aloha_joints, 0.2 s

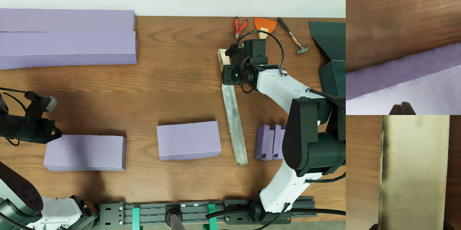R joints 4 115 71 -17 -9 3, 464 -206 44, 44 19 -88, 8 -98 -17, 31. L joints 34 96 64 -66 21 49, 241 349 99, 9 -34 -93, -21 -92 32, 0. Camera 64 30 785, 32 -4 -95, -3 -100 4
[0.592, 1.668, 1.109, -1.147, 0.373, 0.848, 0.00, 0.068, 2.005, 1.235, -0.293, -0.152, 0.053, 0.32]

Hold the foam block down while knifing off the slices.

[0.701, 1.692, 1.160, -1.163, 0.395, 0.912, 0.00, 0.100, 1.996, 1.264, -0.307, -0.013, 0.050, 0.00]
